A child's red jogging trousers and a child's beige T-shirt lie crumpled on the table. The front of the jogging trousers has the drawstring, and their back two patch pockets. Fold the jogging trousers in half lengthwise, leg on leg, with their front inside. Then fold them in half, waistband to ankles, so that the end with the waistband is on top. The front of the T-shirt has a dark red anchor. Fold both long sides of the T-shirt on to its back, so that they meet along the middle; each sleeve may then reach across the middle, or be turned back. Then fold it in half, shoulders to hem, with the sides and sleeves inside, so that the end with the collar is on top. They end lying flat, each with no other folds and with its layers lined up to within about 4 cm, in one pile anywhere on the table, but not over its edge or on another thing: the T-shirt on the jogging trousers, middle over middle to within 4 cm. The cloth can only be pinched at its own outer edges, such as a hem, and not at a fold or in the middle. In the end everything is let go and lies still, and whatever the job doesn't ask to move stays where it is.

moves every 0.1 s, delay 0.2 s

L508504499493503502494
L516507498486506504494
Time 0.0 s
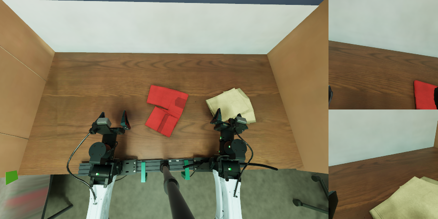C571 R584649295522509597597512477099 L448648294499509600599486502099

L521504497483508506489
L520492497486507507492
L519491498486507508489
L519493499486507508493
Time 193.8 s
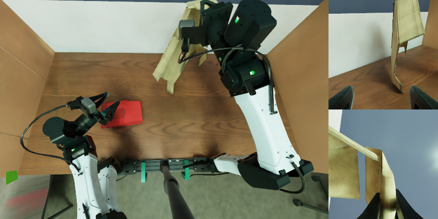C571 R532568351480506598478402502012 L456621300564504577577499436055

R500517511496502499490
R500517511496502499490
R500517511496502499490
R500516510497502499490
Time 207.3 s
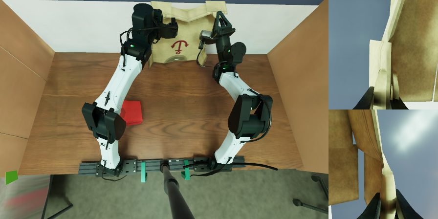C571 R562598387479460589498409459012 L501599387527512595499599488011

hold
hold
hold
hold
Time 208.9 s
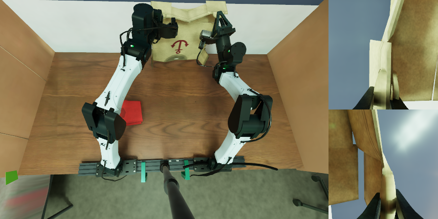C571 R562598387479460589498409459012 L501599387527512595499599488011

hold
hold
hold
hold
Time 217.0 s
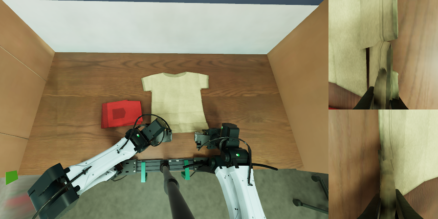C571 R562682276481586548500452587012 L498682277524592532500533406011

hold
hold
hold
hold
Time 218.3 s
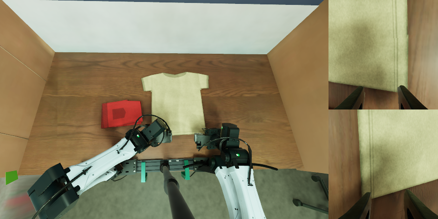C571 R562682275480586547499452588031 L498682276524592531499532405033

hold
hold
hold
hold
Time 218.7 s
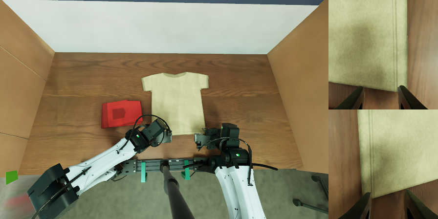C571 R562682275480586547499452588031 L498682276525592531499532405033

R503486494499504502500 L494479496
R506472488498508503500 L488459491
R501466495500512505500 L482452499503492496500
R495470504500514506500 L484454513507484491500
R486486510497517507500 L474467516505478492500
R483499516494521507500 L467473517503475493500
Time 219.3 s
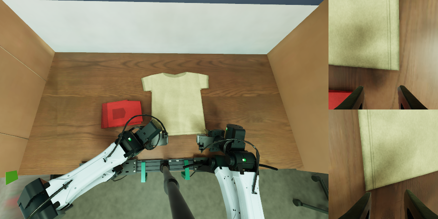C571 R562673273480586547505453588031 L492674272523593530502531405033

R483506521492525507500 L465473518503474493500
R485507523492528506500 L465473517503474493500
R485506525493528506500 L467472516503475492500
R484504526494528506500 L467471516503476492500
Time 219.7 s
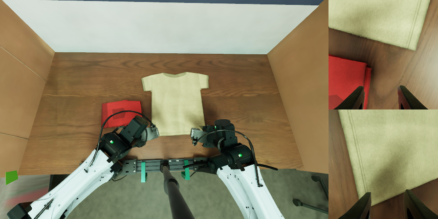C571 R553672278477586545517458589031 L479667276519591538528532409033

R483504526495527506500 L467471515503476492500
R482503526496526506500 L467471515503477492500
R481503526496525506500 L467472514504477492500
R480502526497524506500 L467472514504478492500
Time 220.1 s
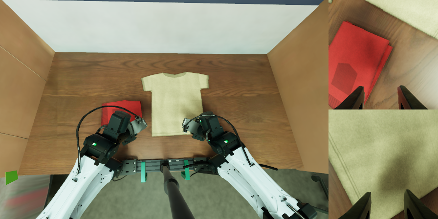C571 R544674285480588542537467587031 L466661280512589544554531422033

R479502527497524506500 L466473512503478492500
R479503526497523506500 L466474512503478492500
R479503527497523506500 L466476512503479493500
R479503526498523506500 L465477511504479493500
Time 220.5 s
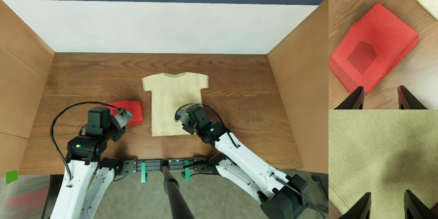C571 R536675293483590540554474580031 L453655283505587549576528441033

R478504526498522506500 L463480510502480493500
R479504525498521505500 L462482509502481493500
R485503520499517504500 L473485509502487495500
R485504520499517504500 L472486508502487496500
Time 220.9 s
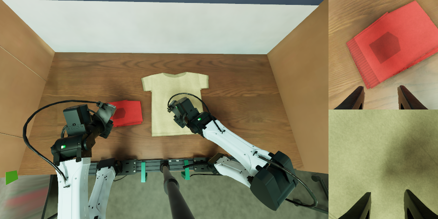C571 R527676301485591539569482570031 L440650286498586551590524465033

R482505522499517504500 L467486508503485496500
R485505519499515503500 L470486508503487497500
R484506519499515503500 L468487508503487496500
R482506522499516504500 L464487509503485496500
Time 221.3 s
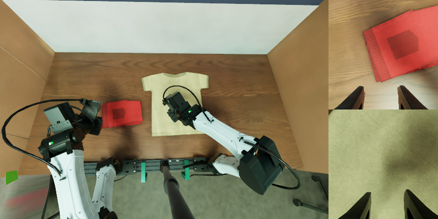C571 R520678307486592538579488560031 L429649287492586550596519482033

R485507519499514503500 L468487509504487497500
R486509518498515503500 L467488508503486496500
R483509519498516503500 L463488507503483496500
R485508517498514502500 L467486508504485497500
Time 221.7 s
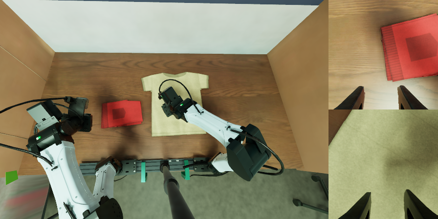C571 R514679313486592537586493550031 L419649288489587548599515497033

R485509516498515502500 L465488507503484496500
R484510518497516502500 L461488507503482496500
R486509517498514502500 L465488507503484497500
R486511517498514502500 L464489507503483497500
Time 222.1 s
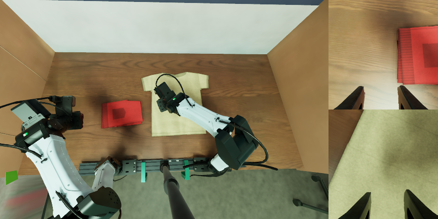C571 R507680319486592536592499540031 L408647289484587547598510514033

R484511518497515502500 L459488506503481496500
R486510516498514502500 L462489506503483497500
R485511515498514502500 L462491505502483497500
R486511515498514502500 L463490504502483498500
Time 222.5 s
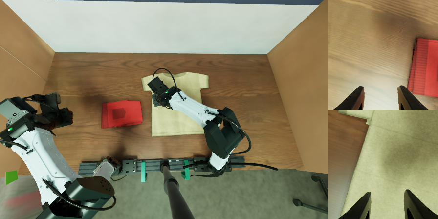C571 R501682326486593535596504529031 L397646290480587545595506531033

R485511516498513502500 L461490504502483498500
R492511510498510500500 L472492502501487499500
R494511508498509500500 L475492502501488500500
R494510507499508500500 L476492502501489500500
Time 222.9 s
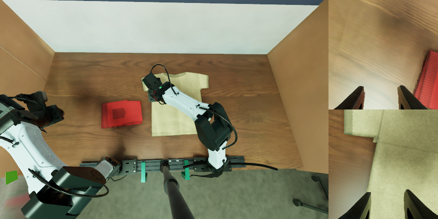C571 R495683331486593534598508518031 L388646291478587543590501545033

R493510507499508500500 L474492502500489500500
R495511505498507499500 L476493501500490500500
R496511505499506499500 L479493501500491500500
R496511504499506499500 L481494500500492500500
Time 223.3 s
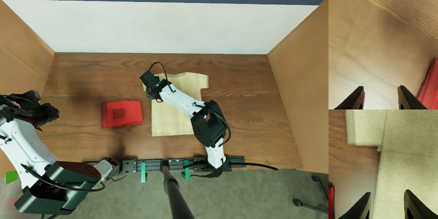C571 R493683333486593534599511512031 L383645292476588541585499552033

R497510504499506499500 L482494500500493500500
R497511504499506499500 L482495500499493500500
R498510503499505499500 L483495500499493501500
R500511501499504498500 L486496499499494501500
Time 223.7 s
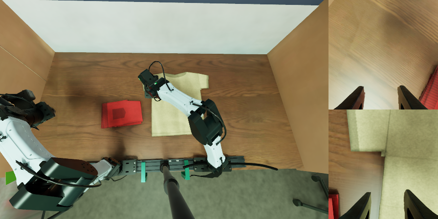C571 R491684335486593533599512508031 L379644292474588541582498557033

R501510500499503498500 L489496499499495501500
R501510500499502498500 L490495499499496501500
R501510499499502497500 L490495500499497501500
R502510499499502497500 L490495500499497501500
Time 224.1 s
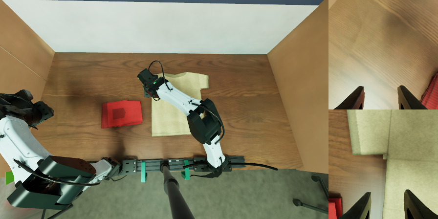C571 R490684336486593534599513506031 L378644292474588540581498559033

R502509499499502498500 L491496499499497501500
R502505501 L493498499
R502501502 L496499499
R502500501 L498499500
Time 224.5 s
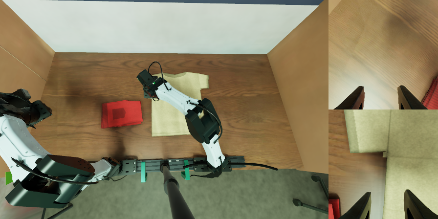C571 R490686335487594532599512505031 L376644292472588539580498560033

R502500501
hold
hold
hold
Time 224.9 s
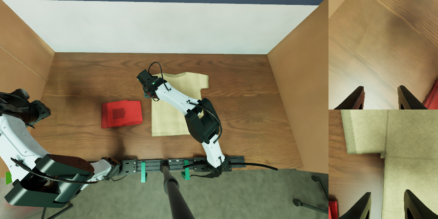C571 R490687336488594533599511504031 L376643292471588538579499561033

R499509501
R499516501
R499521501
R502519498
R503519496
R504520495499500498500
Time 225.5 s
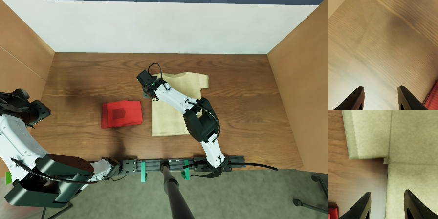C571 R489689337487593534599513504031 L376643292471588538579499561033

R505521494498501497500
R505522493498501497500
R504521493498500498500
R504520494
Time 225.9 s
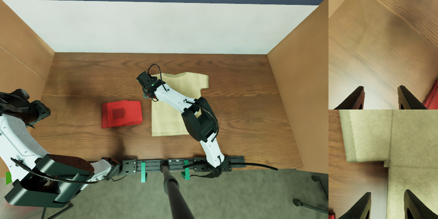C571 R488691338487593535599512504031 L376643292471588538579499561033

R505520493497500498500
R505518493497500498500
R505515493497500498500
R505512494
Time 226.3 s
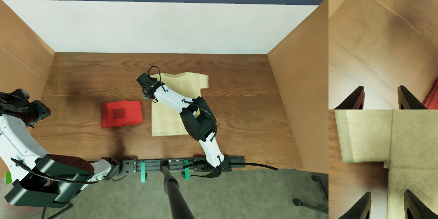C571 R488694338487593535599512503031 L376643292471588538579499561033

R505510494
R504510494
R505510494
R504509495
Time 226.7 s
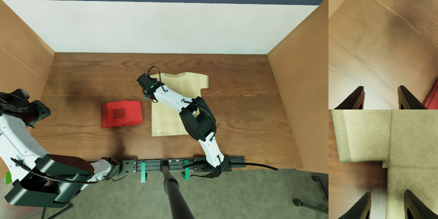C571 R488695338488593535599512503031 L376643292471588538579499561033

R502507496
R500503498
R500502498
R500502498
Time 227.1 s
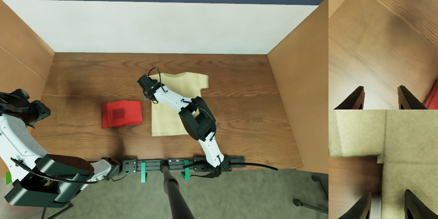C571 R489697337489594533599511503031 L376643292471588538579499561033

R500502498
R500502498
R500502498
R500502498
R500502498
R500501498
R500501498
R500501498
R500501498500500500468
R500501498500500500468
R500501498499500500488
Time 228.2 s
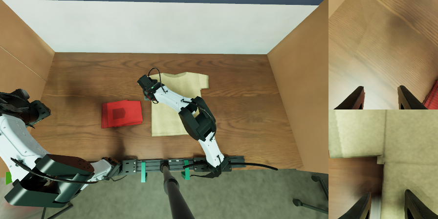C571 R489697337489593534599511503022 L376643292471588538579499561033

R502500499499500500489
R502500500499500500489
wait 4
R502488500500500508490
R504476500500500515490
R508467498498499521490
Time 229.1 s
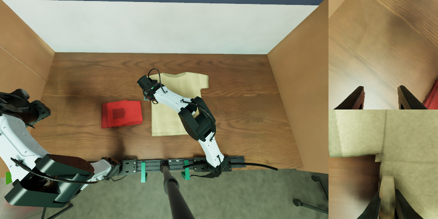C571 R489697336488593534599511503012 L376643292471588538579499561033

R509458502499500524490
R507451507502500526490
R506444510504500527490
R507442510505500528490
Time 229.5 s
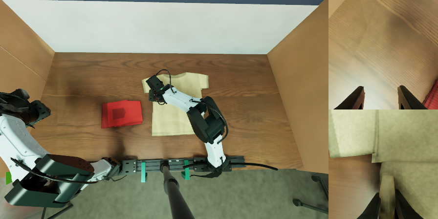C571 R493695333472592528596529501012 L376643292471588538579499561033

R508444510505500528490
R512448509505500528490
R514450508504500528490
R517452506504500527490
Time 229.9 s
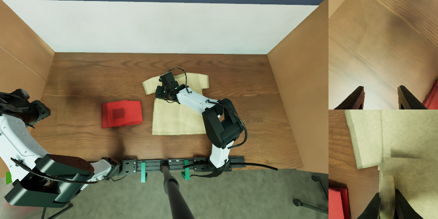C571 R498686334450581529585553500012 L376643292471588538579499561033

R519453506504500527490
R522456506504500527490
R525459505504499527490
R530467504504499527490
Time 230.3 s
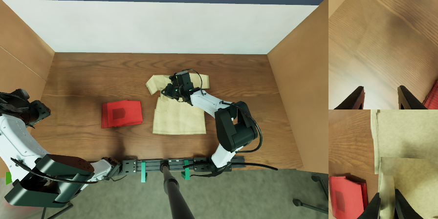C571 R506679335431565530568573497012 L376643292471588538579499561033

R533474503504498526490
R523477501503498519490
R518488501503497513490
R515498502504497508490
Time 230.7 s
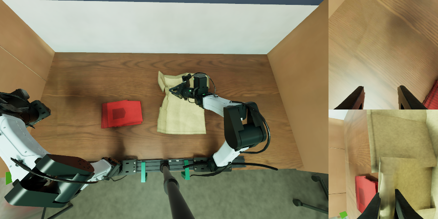C571 R518676337417545533547588496012 L376643292471588538579499561033

R515505503503497506490
R516507505503499504490
R511501506506499502490
R507499506507498498490
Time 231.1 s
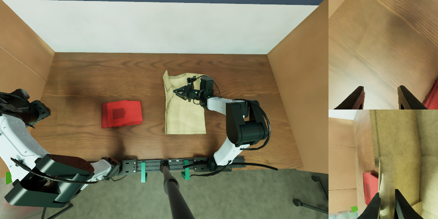C571 R523678335413538531538592495012 L376643292471588538579499561033

R505500507507498495490
R505500509507499493490
R506499512509500493490
R506497516510501492490
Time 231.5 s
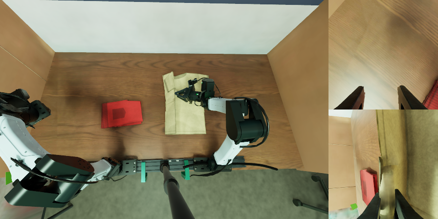C571 R525682333413539529539592493012 L376643292471588538579499561033

R506498517510501492490
R506498517509501491490
R505494518510501493490
R503490520511500495490
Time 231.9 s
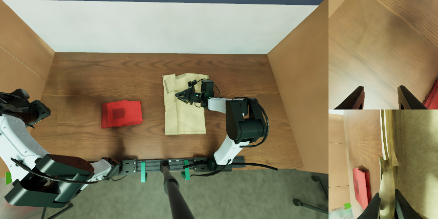C571 R526685332415544528544589493012 L376643292471588538579499561033

R502487520510500497490
R501487520509500498490
R501486520509501498490
R501486520509501498490
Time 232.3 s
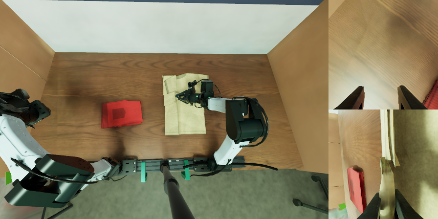C571 R527687332416547528547588494012 L376643292471588538579499561033

R502488516508501498490
R501491511506501499490
R501494506504500499490
R501496504
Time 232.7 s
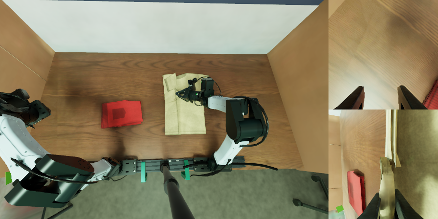C571 R527685335417546531548588498012 L376643292471588538579499561033

R501496502
R501498500
hold
hold
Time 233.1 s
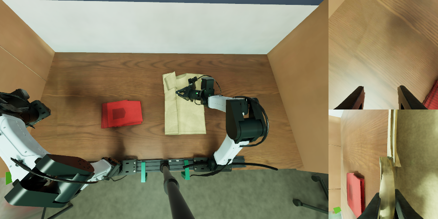C571 R527684337417546532549587501012 L376643292471588538579499561033

hold
hold
hold
hold
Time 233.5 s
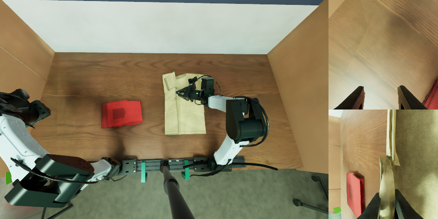C571 R527684337417546532549587501012 L376643292471588538579499561033

R499498500500500500521
R499498500500500500521
R500498500500500500516
R499498501
R499498501
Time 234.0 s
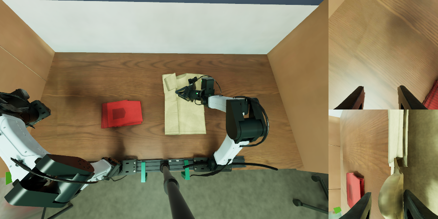C571 R527684337417546532549587500031 L376643292471588538579499561033

R500498501
R499497501
R499497501
R499498501
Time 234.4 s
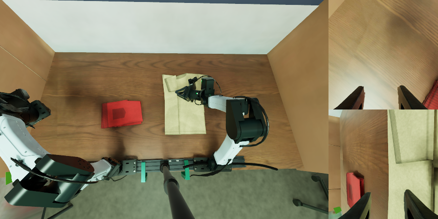C571 R527684336417547531549587500031 L376643292471588538579499561033

hold
hold
hold
R517488494500500495500
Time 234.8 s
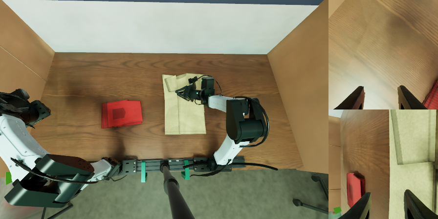C571 R527684337417546532549587501031 L376643292471588538579499561033

R535475489501500490500
R539473497507499484500
R533480508512498479500
R526497508510496475500
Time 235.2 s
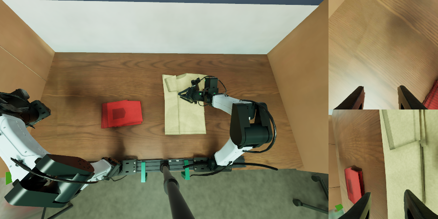C571 R533680332421553529554584493031 L376643292471588538579499561033

R526508506506497473500
R527510507506497472500
R528508509506498472500
R530507509505498472500
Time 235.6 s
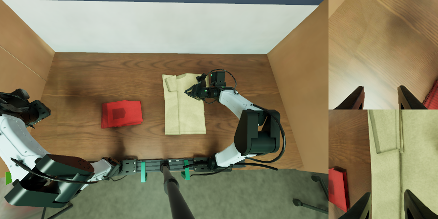C571 R542677333434569530572570498031 L376643292471588538579499561033

R530507508504498472500
R530509507504498471500
R529510506504498471500
R529511505503498471500
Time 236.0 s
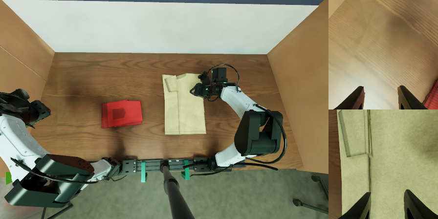C571 R551679335454583532588548501031 L376643292471588538579499561033

R530511505502498471500
R530511505501499473500
R527512504501499475500
R523513503500499479500
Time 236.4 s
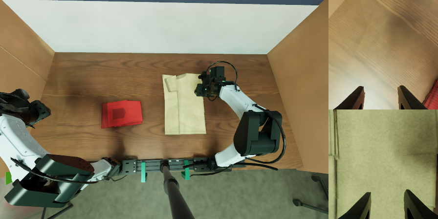C571 R559681337477591534597523503031 L376643292471588538579499561033

R516513501499499485500
R513514501498499487500
R511515501498499488500
R510516501498499489500
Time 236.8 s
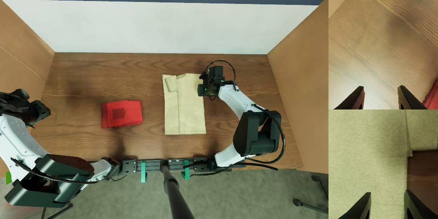C571 R565681338494593535600505504031 L376643292471588538579499561033

R510517501498499489500
R511519500497500489500
R510520498496500489500
R507520497496500492500
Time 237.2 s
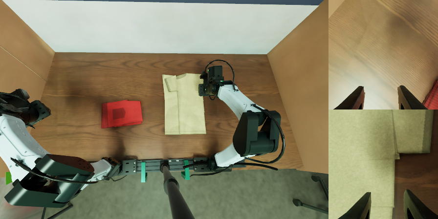C571 R568681339503593537600495504031 L376643292471588538579499561033

R504519497496499494500
R502519497496499496500
R501519496495499497500
R500519496495500498500
